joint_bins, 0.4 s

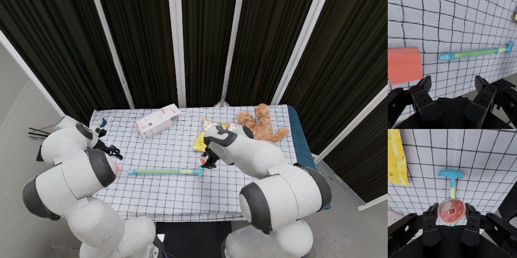R joints 11 -4 4 -150 57 141 12, 403 -61 152, -1 54 -84, -100 -1 0, 46. L joints 23 6 8 -132 -23 113 -1, 400 399 165, -14 -49 -86, 5 -87 49, 76. Camera -103 -13 1211, 56 0 -83, 0 -100 0

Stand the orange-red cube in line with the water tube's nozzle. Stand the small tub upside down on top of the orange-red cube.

128 138 122 138 181 90 86 18 133 134 125 131 84 93 150 227
